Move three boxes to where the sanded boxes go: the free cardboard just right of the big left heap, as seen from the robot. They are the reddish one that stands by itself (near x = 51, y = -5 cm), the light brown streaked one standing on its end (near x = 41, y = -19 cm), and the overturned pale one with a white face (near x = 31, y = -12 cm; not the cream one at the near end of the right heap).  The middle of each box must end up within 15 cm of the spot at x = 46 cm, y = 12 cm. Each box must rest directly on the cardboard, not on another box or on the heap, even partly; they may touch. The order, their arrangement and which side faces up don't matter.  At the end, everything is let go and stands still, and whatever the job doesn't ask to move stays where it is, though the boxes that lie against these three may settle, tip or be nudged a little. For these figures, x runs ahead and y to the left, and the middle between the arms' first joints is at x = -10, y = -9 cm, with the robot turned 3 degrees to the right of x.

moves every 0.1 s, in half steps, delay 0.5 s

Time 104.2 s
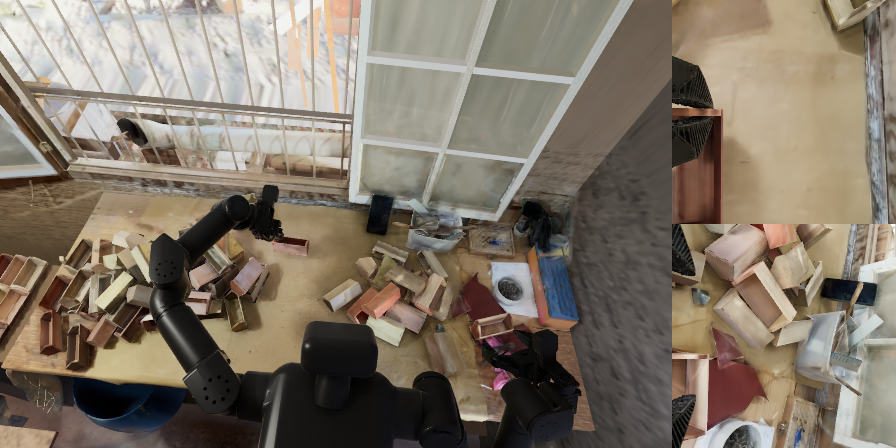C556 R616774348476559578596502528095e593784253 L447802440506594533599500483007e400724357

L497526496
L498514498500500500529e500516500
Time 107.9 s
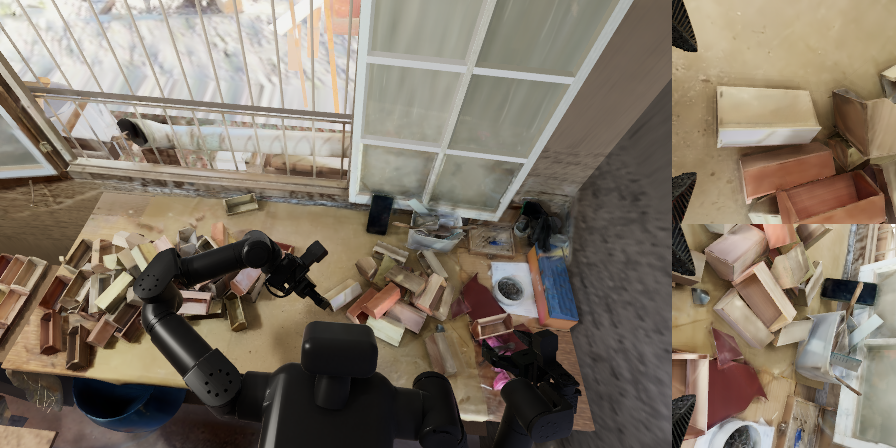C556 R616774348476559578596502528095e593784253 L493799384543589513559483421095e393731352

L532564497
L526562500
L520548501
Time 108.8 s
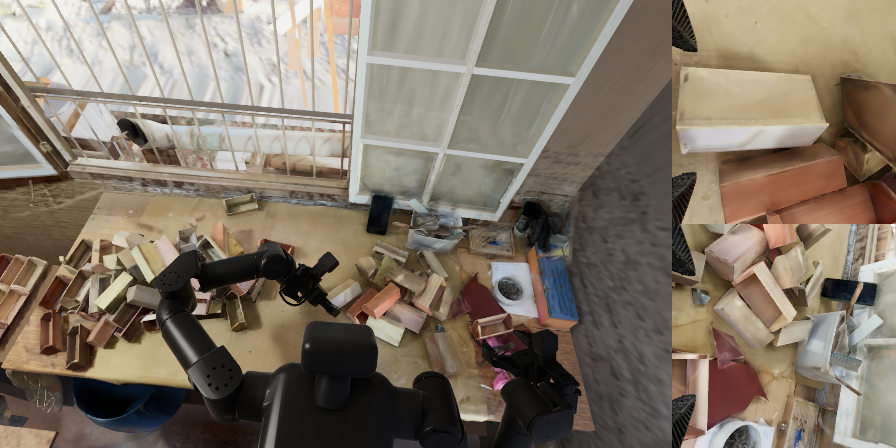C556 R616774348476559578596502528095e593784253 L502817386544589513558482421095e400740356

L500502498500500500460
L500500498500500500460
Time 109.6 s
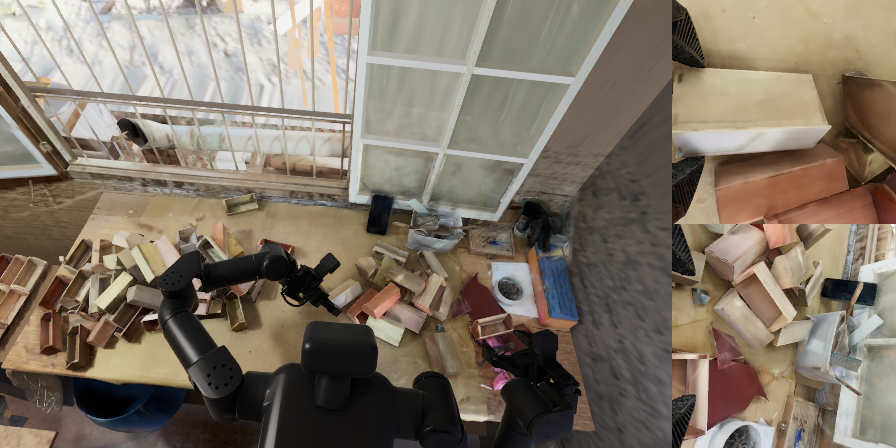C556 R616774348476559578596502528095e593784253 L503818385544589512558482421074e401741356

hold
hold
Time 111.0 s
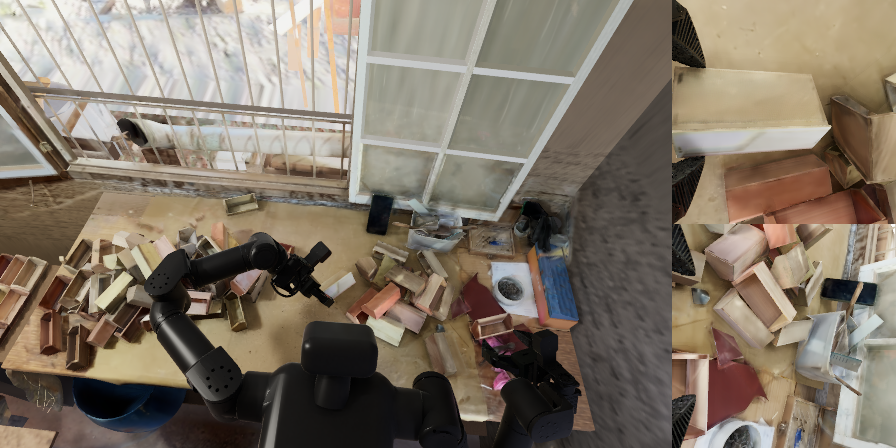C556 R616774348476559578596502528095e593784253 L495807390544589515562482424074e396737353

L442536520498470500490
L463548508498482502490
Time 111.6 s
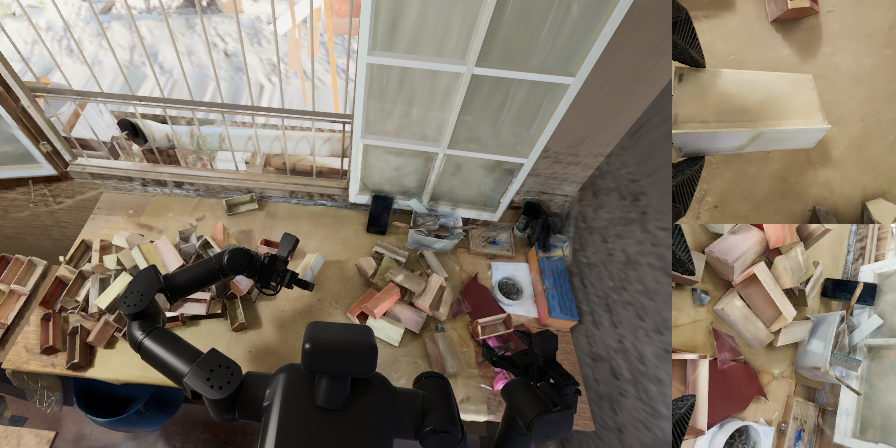C556 R616774348476559578596502528095e593784253 L474809401534588532588482455074e384737341

L500508498500500500521e499514496
L500506498500500500519
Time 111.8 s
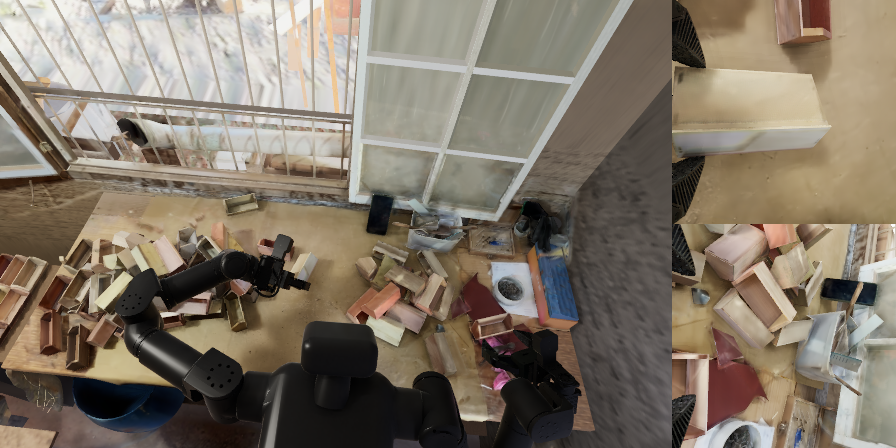C556 R616774348476559578596502528095e593784253 L471813402532589534590483460074e383738339

L500506498500500500510
L500504498
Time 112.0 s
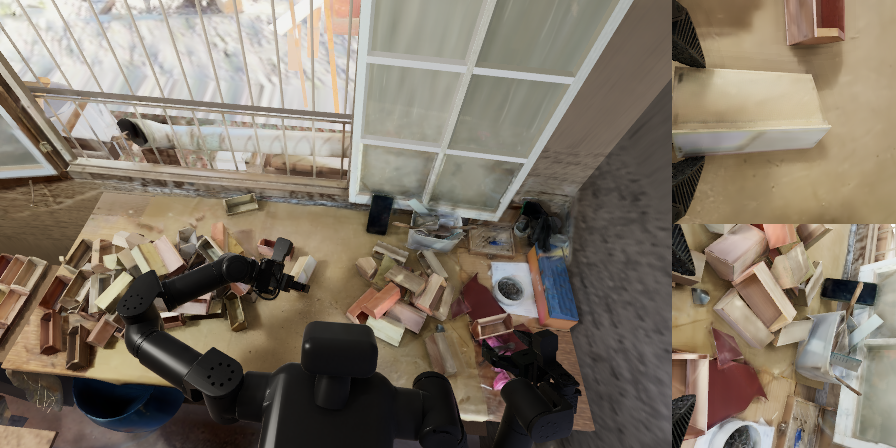C556 R616774348476559578596502528095e593784253 L471817402531589533591483461074e383739339

hold
hold
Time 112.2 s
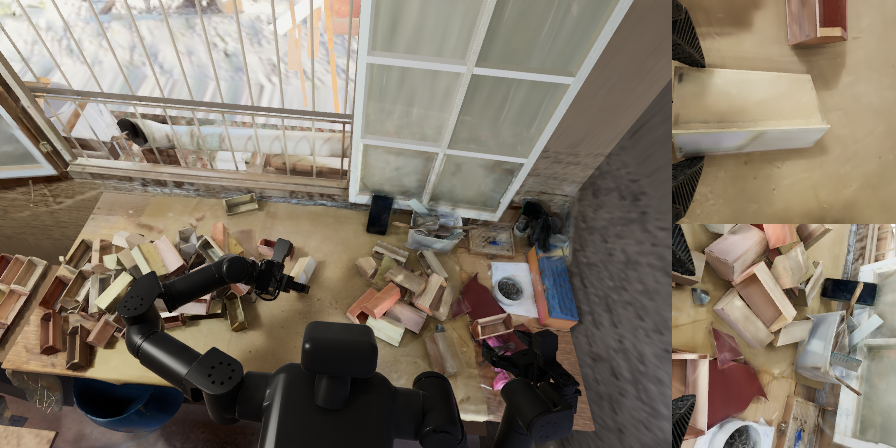C556 R616774348476559578596502528095e593784253 L471817402531589533591482461080e383740339

hold
hold
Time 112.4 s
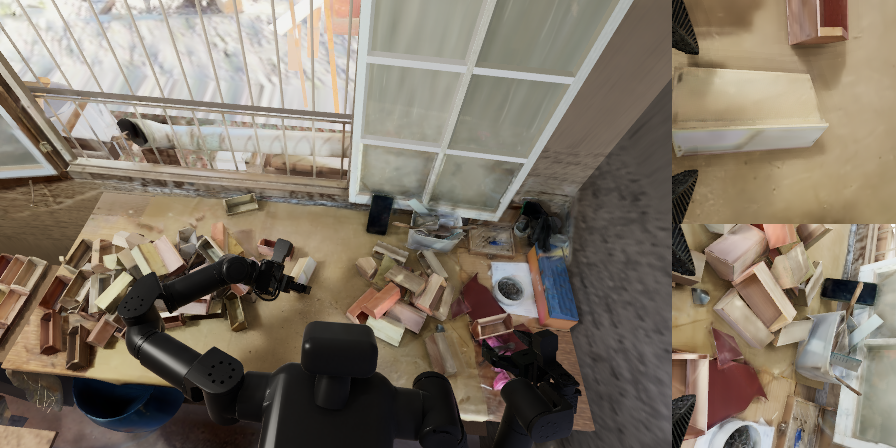C556 R616774348476559578596502528095e593784253 L471818402531589533591482461094e383741339

hold
L493482493
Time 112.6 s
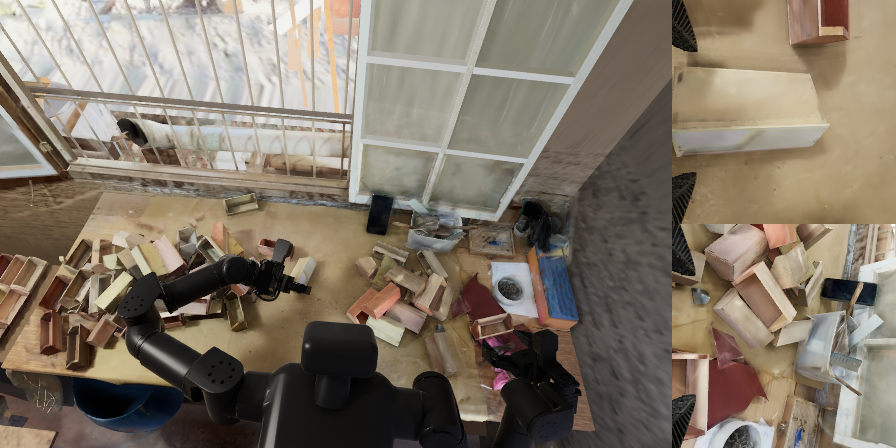C556 R616774348476559578596502528095e593784253 L471818402532589533591482462095e383741339

L488464486
L481438483
L478420477
L506410487506506501500
L537410492512512500500
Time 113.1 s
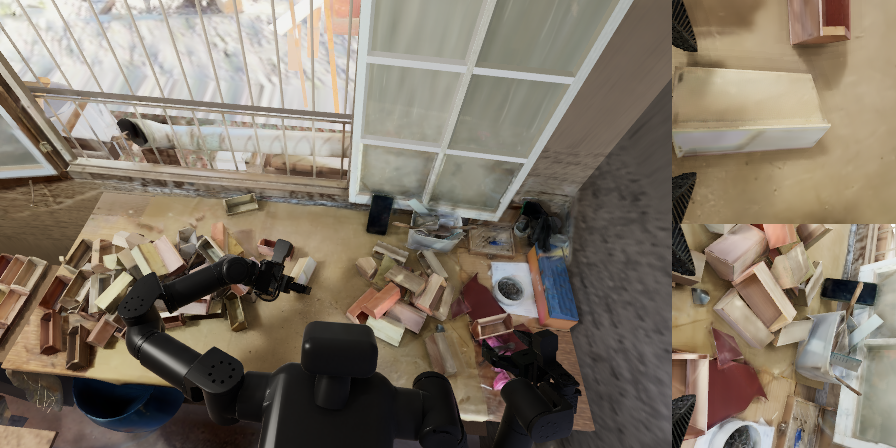C556 R616774348476559578596502528095e593784253 L470818401531589533591482462095e382741338

L581422501516518497500
L605436509518522499500
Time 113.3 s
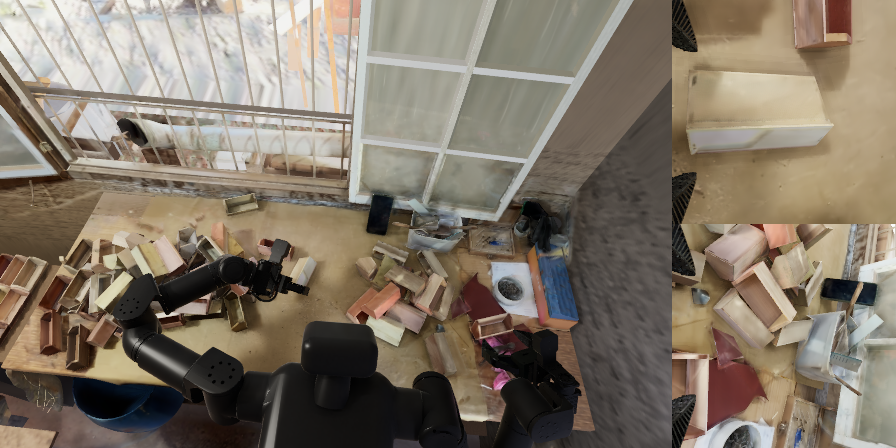C556 R616774348476559578596502528095e593784253 L469814399531589532591482462095e381739336

L621446511518524499500
L619450511520524499500e571516574
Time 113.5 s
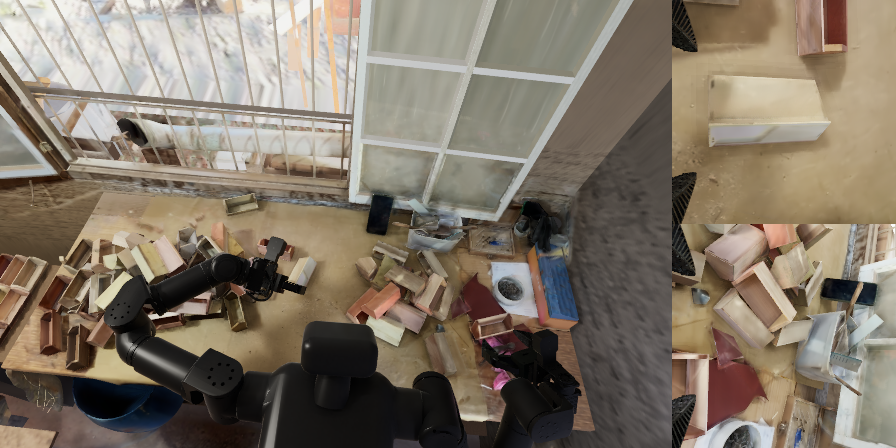C556 R616774348476559578596502528095e593784253 L467806396531589532591482461095e379736334

L620456513520522499500e578518570
L621464509516522497500
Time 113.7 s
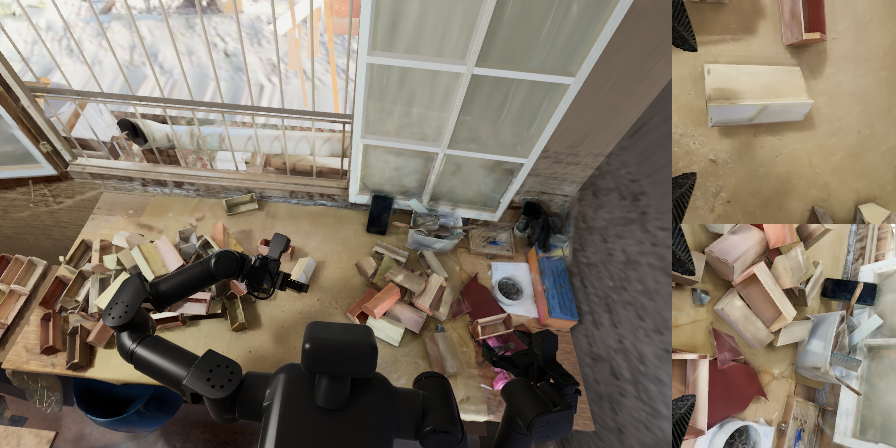C556 R616774348476559578596502528095e593784253 L470799396532588534589484458095e379735335

L609472509514522500500
L593474509514518500500
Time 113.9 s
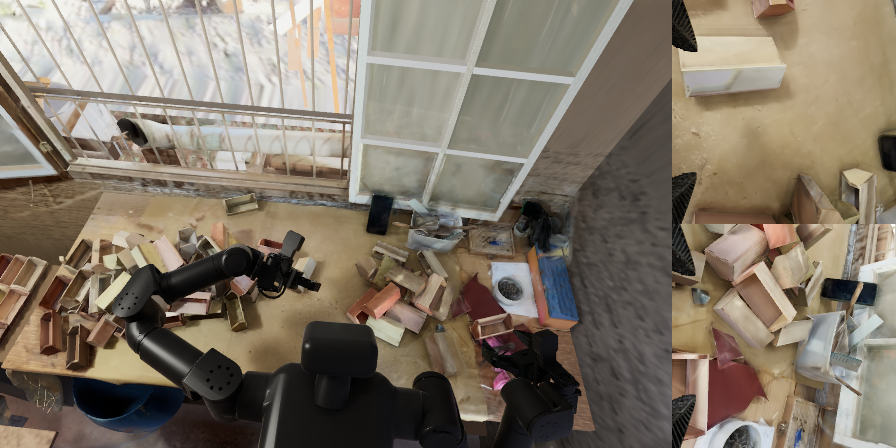C556 R616774348476559578596502528095e593784253 L483792397536586537585487448095e385735343

L568482507512512500500
L549488504508510501500
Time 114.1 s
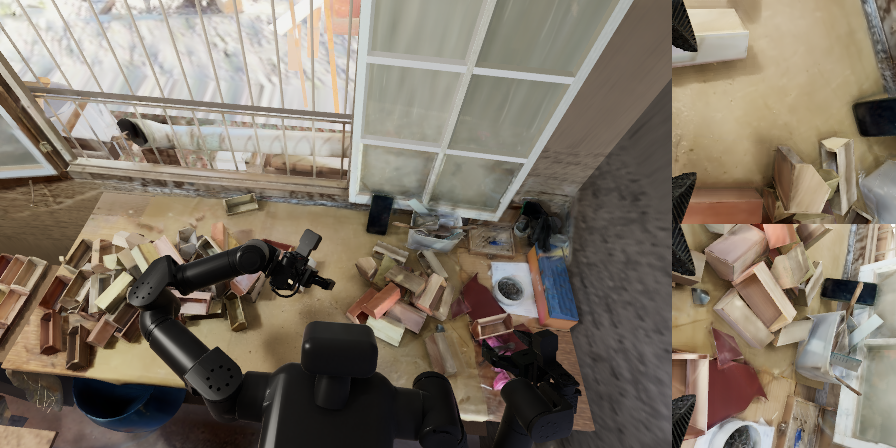C556 R616774348476559578596502528095e593784253 L495787398539582541580492441095e393736351

L525494502504506501500
L509496503
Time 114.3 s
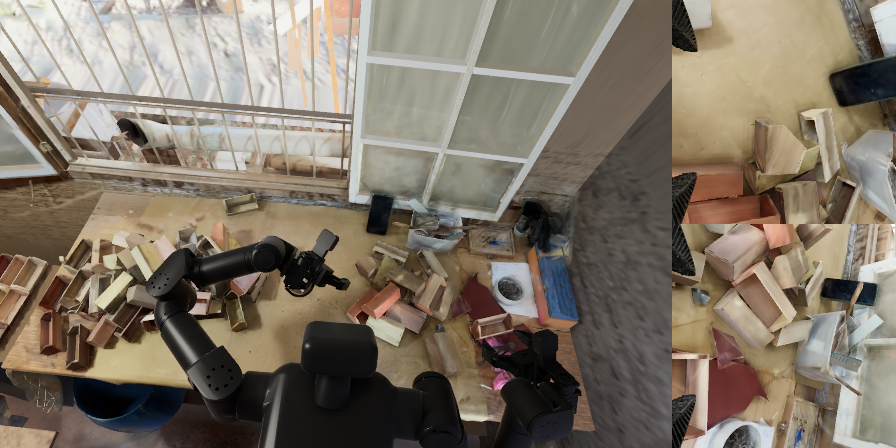C556 R616774348476559578596502528095e593784253 L507784399543580542575495434095e401737357

hold
hold
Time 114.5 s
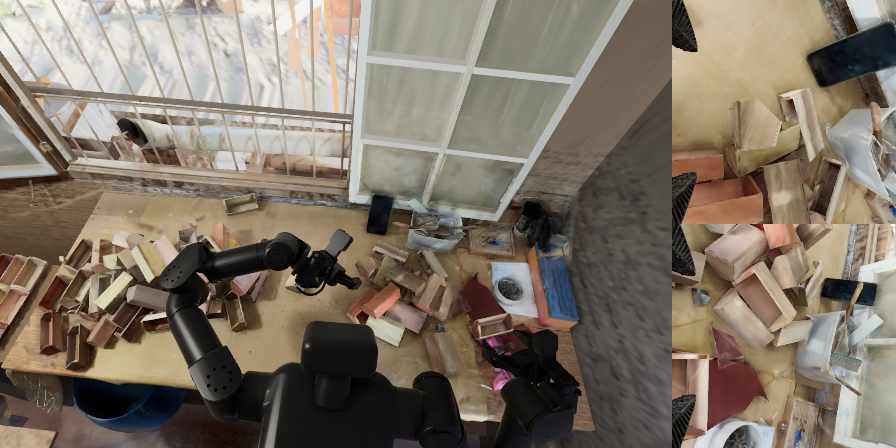C556 R616774348476559578596502528095e593784253 L516782400545578544571498430095e407736361

hold
hold
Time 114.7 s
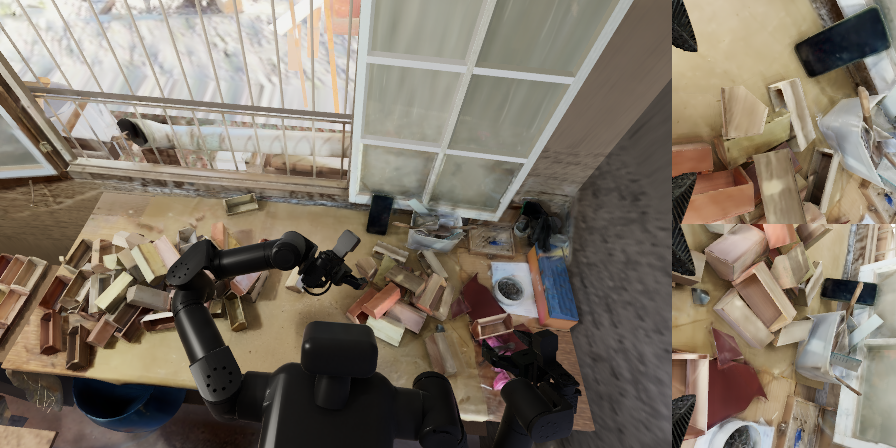C556 R616774348476559578596502528095e593784253 L520781400546577544569500428095e411736363

L508512509500498500500
L515526516
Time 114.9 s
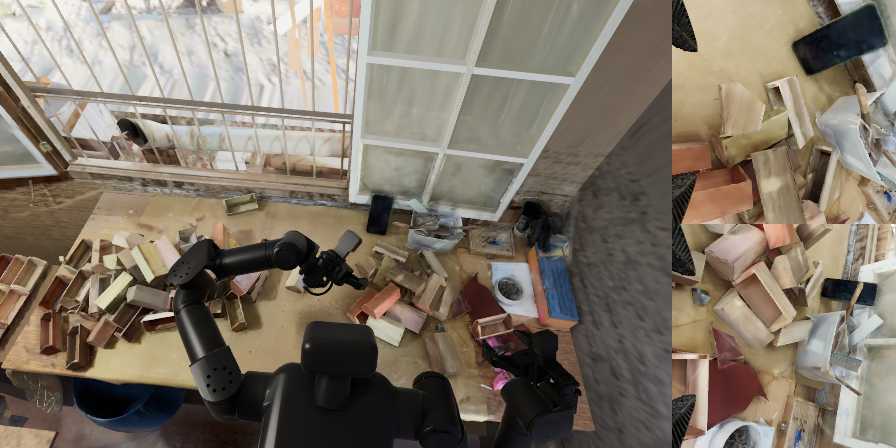C556 R616774348476559578596502528095e593784253 L520781400547577544569500427095e411736363

L524542520498496498500
L526552524498494498500
L528554524498494500500
L528552522
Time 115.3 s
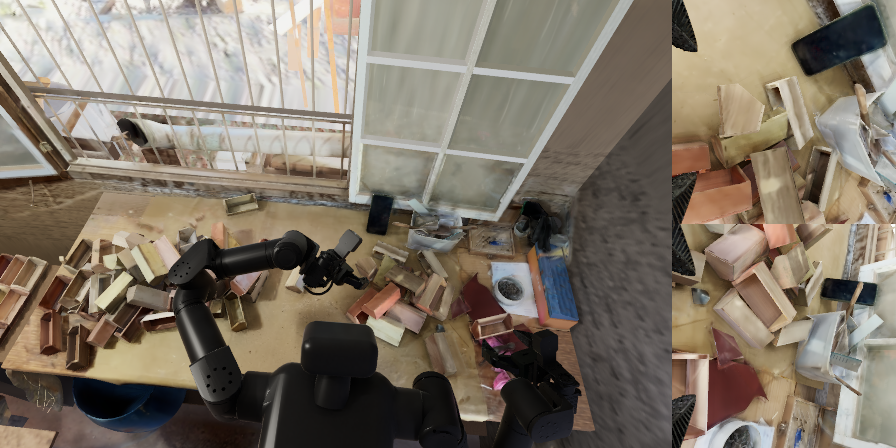C556 R616774348476559578596502528095e593784253 L521780400546577544569500427095e411735363

L521540517498496500500
L512532512
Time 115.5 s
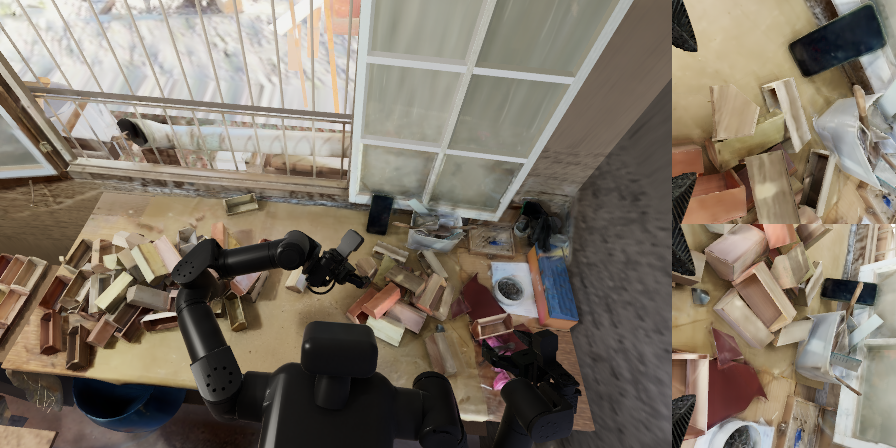C556 R616774348476559578596502528095e593784253 L523783403546576546570501428095e414737364

L507518505498498500460
L502508500498500500460
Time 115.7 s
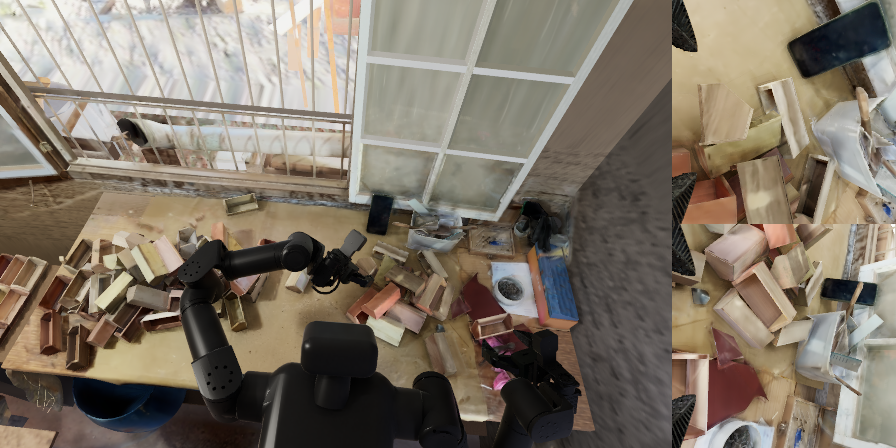C556 R616774348476559578596502528095e593784253 L525788406545576547571501430095e416739365

L502502498498500500460
L500502498498500500460
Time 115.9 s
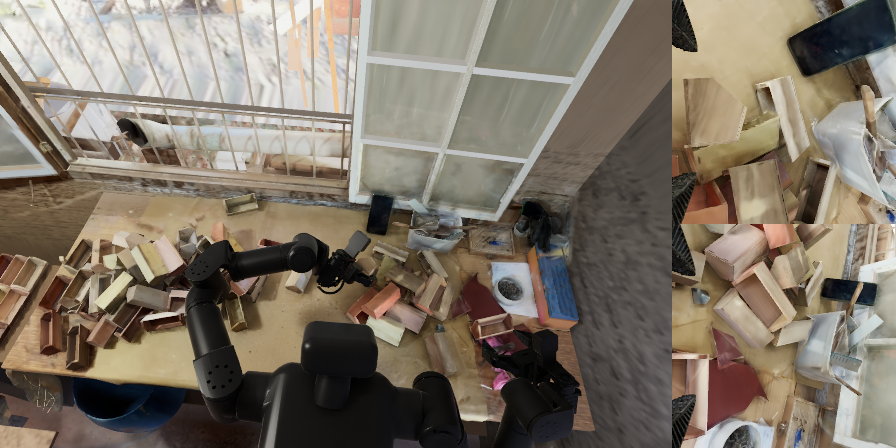C556 R616774348476559578596502528095e593784253 L528791408545576547572501430095e419741365

L500502498500500500460
L500502498500500500460
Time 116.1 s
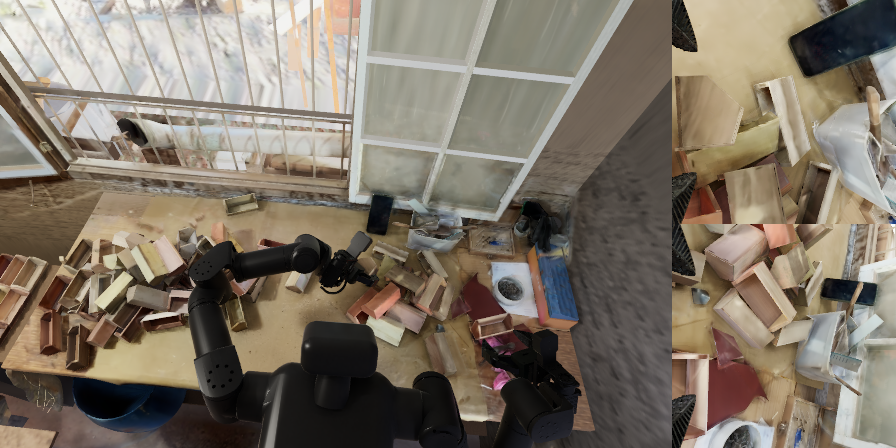C556 R616774348476559578596502528095e593784253 L529795410544576547573501431093e421743366

L500502498500500500460
L493482497
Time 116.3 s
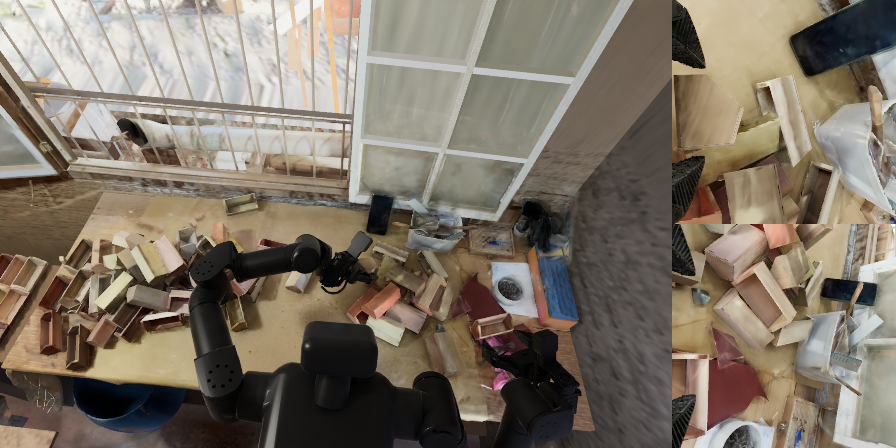C556 R616774348476559578596502528095e593784253 L529795410544576547573500431067e421743366

L488462498
L474442500
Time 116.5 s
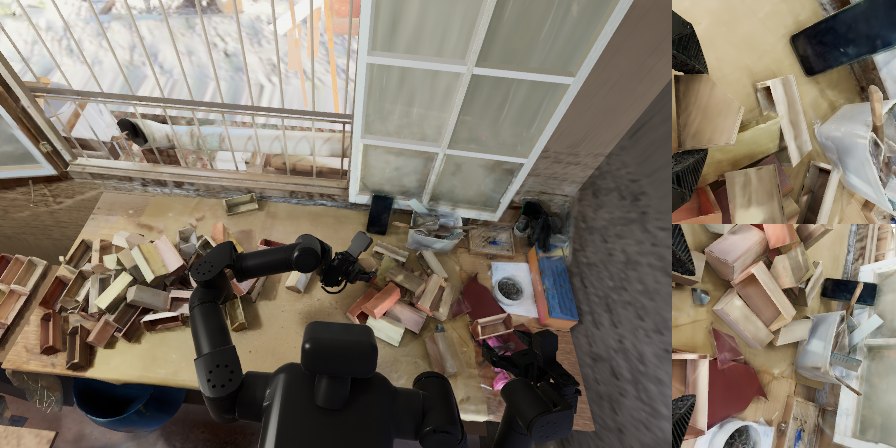C556 R616774348476559578596502528095e593784253 L529795410544577547573500431060e421743366

L462436500e468482491
L474458502e479494493
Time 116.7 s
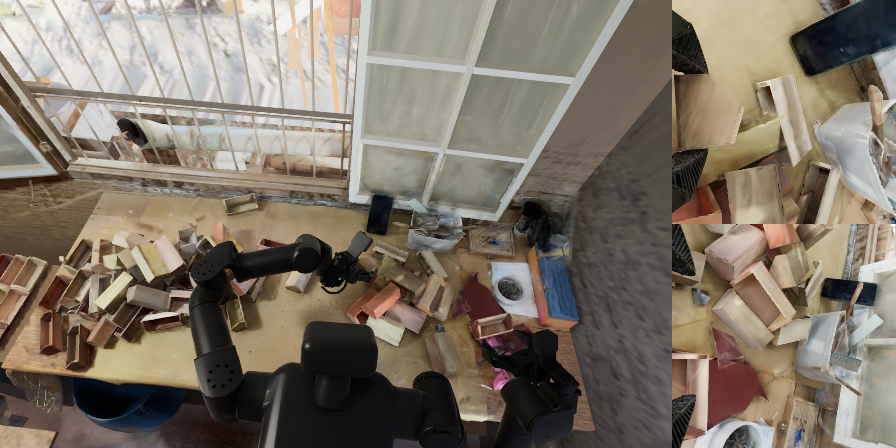C556 R616774348476559578596502528095e593784253 L529795410544577547573500431060e421743366

L494482503
hold
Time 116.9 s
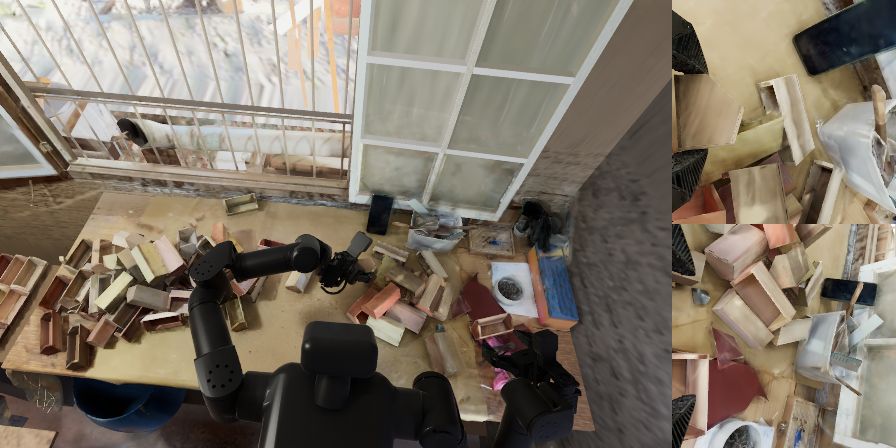C556 R616774348476559578596502528095e593784253 L528794409544577546573500431060e420742366

hold
hold
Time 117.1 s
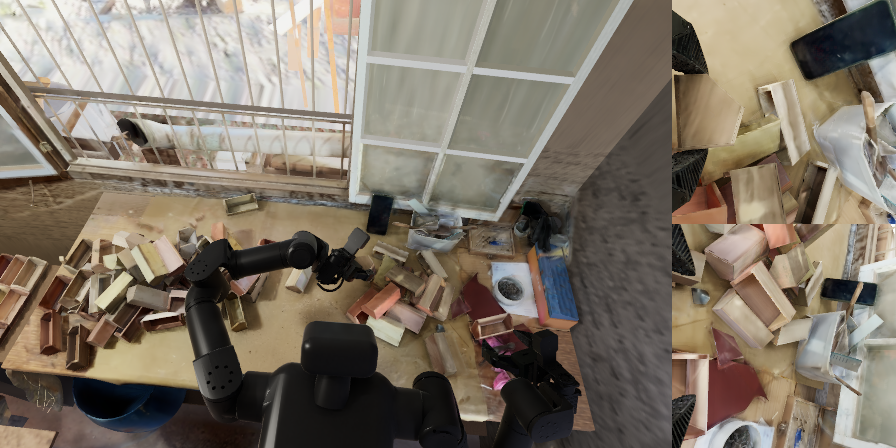C556 R616774348476559578596502528095e593784253 L525789408544577546573500431060e418740365

hold
hold
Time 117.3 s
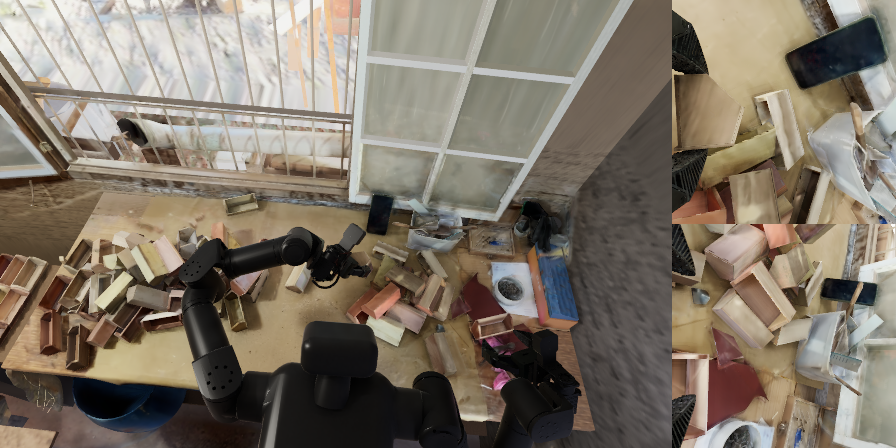C556 R616774348476559578596502528095e593784253 L523785409544577547573501431060e416739365

L482500511498502502490
L463500522495506505490
L437494547495508507490
L423492561495508509490
L410492571494508511490
L406490572492512511490
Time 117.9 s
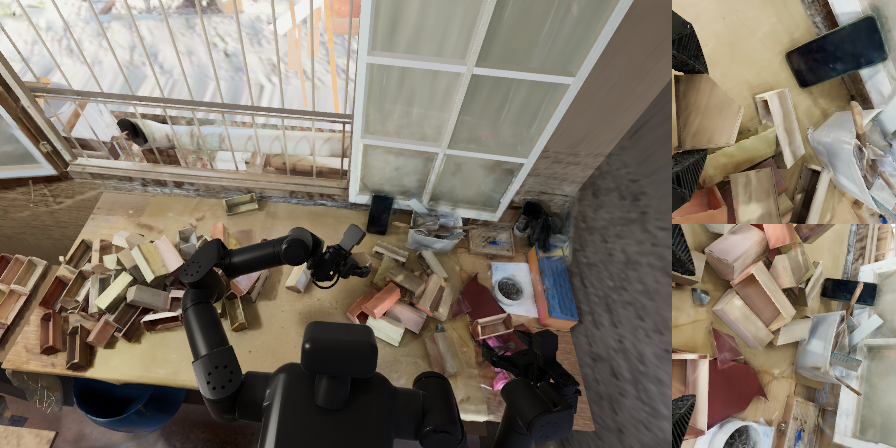C556 R616774348476559578596502528095e593784253 L523785408544577546572500431060e416739365

L401488577492510511490
L402488573492510511490
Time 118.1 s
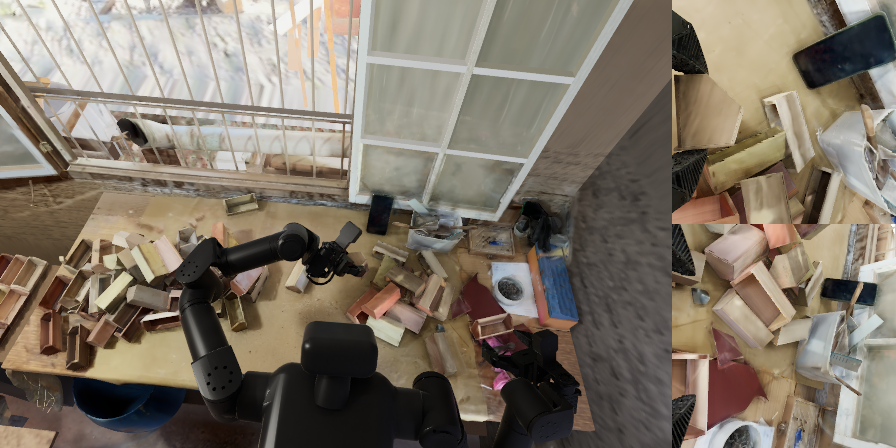C556 R616774348476559578596502528095e593784253 L519786410544579542569500428060e414737364

L409494565493512509490
L417498560494512511490
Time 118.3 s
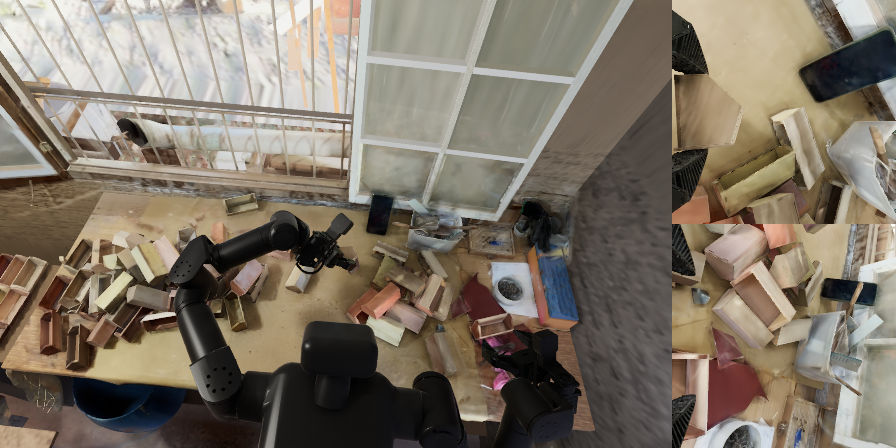C556 R616774348476559578596502528095e593784253 L510786416543582538566500425060e412734364

L431518548494508511490
L447530537497504509490
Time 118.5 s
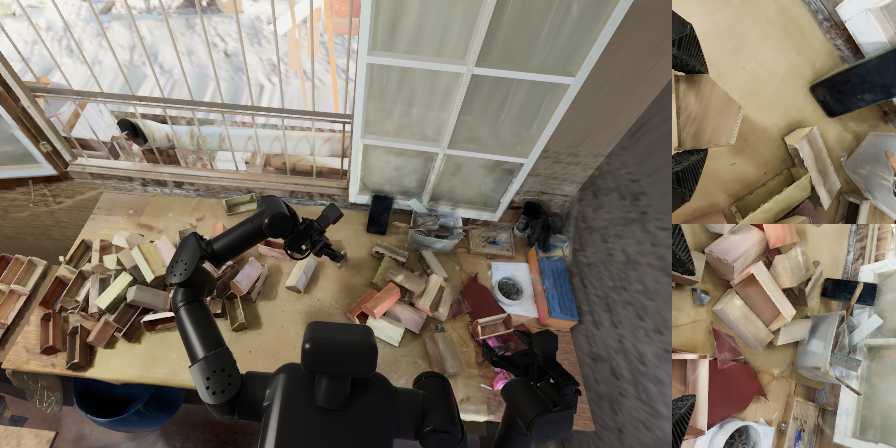C556 R616774348476559578596502528095e593784253 L501786423541585532562500421060e411731364

L471540519
L484538511
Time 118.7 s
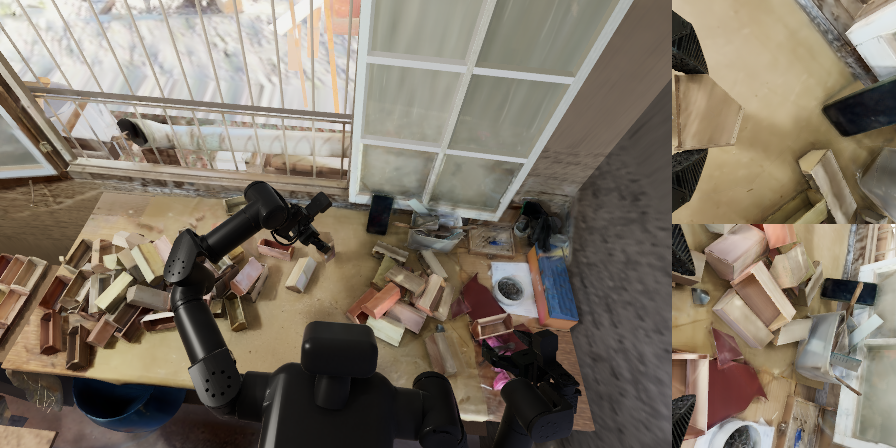C556 R616774348476559578596502528095e593784253 L491786429540588527558500418060e411727364

L493530505e498502500
L494524503e500498500
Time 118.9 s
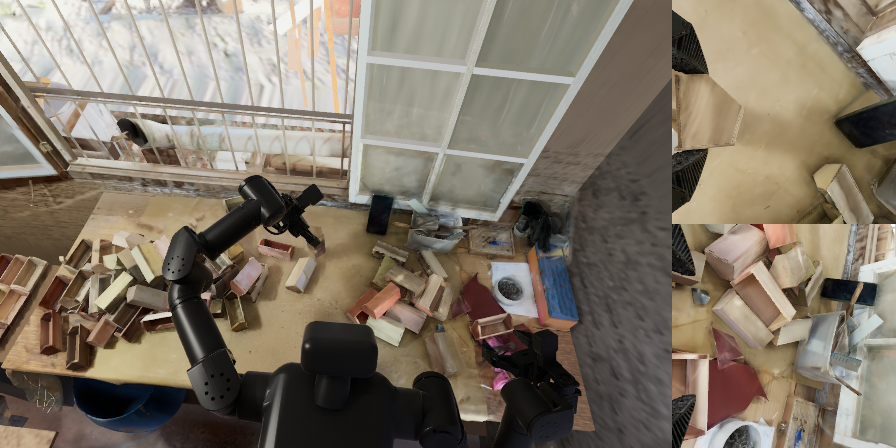C556 R616774348476559578596502528095e593784253 L483787435538590523554499416060e411724363

L494508503500500502523
L495502505500500502523
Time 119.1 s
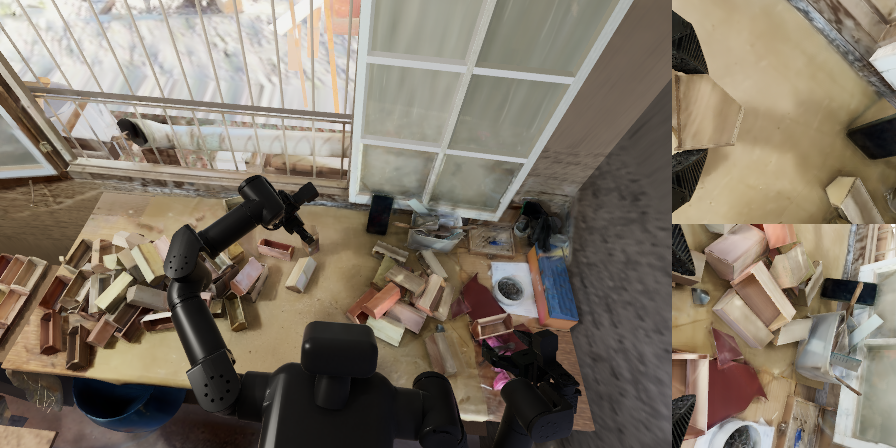C556 R616774348476559578596502528095e593784253 L479790438536591522552499415060e411723363

L495500505500500500520
L499498504502500500510
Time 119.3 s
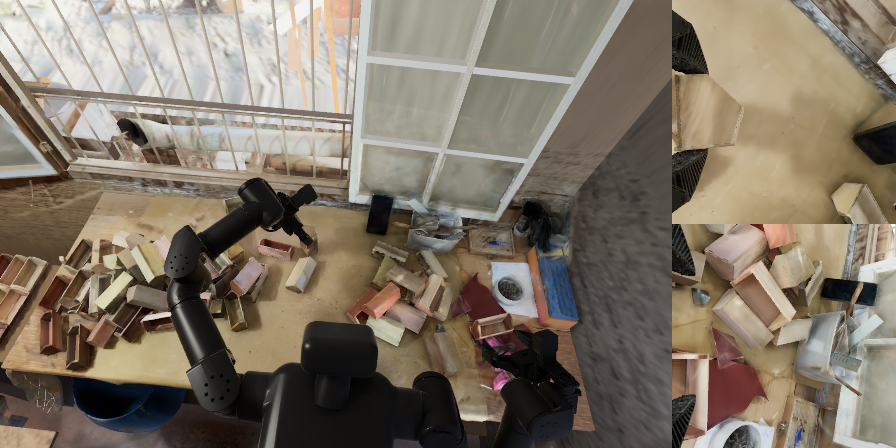C556 R616774348476559578596502528095e593784253 L478794438536591522552500415060e411724363

L497496505
hold
